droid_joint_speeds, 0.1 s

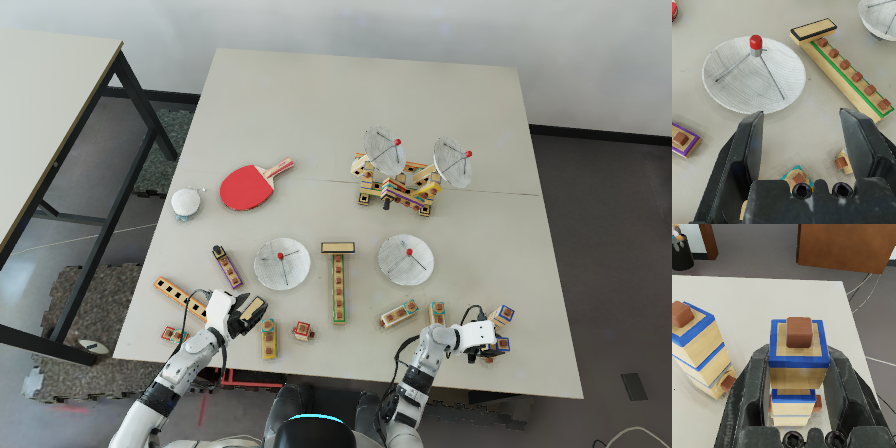R joints -32 -4 -33 14 5 18 -68, 271 -404 96, 1 -97 -26, -100 -1 1, 31. L joints -4 88 -11 -19 -91 16 -8, 319 182 162, 77 -49 -40, -46 -87 18, 51. Camera 65 -12 1050, 47 2 -88, 6 -100 1

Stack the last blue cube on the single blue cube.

[0.01, 0.01, 0.00, 0.07, -0.01, -0.08, 0.01, 1.00, 0.00, 0.00, 0.00, 0.00, 0.00, 0.00, 0.00, 0.39]
